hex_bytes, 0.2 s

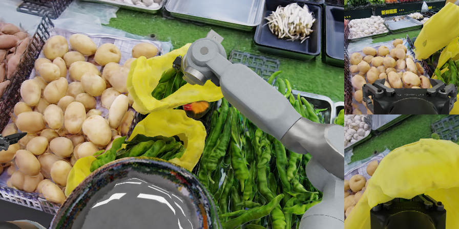R 29 895 701, -16 85 51, 81 40 -42, 22. L -397 778 458, 49 60 63, 79 0 -61, 102. Camera 1069, 0 85 52, 100 0 0

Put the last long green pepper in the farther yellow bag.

8137FB8487EB85E82BE45800800800800800800000
